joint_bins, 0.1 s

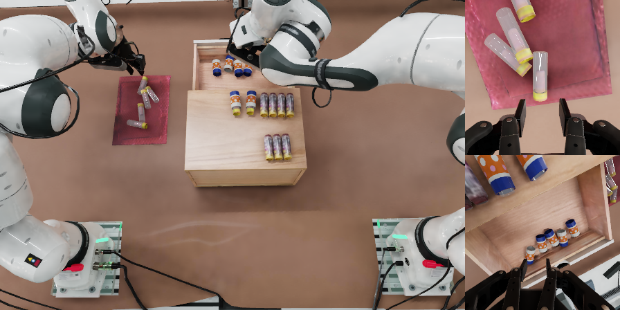R joints 41 24 5 -95 -17 133 -97, 551 -35 239, 27 7 -96, 44 88 19, 40. L joints -29 32 22 -109 -29 136 -157, 611 401 73, -4 -14 -99, 22 96 -14, 41. Camera -50 27 1046, 32 2 -95, -1 -100 -3

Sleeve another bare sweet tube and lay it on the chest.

128 132 127 128 126 133 130 117 123 129 134 128 125 127 130 120
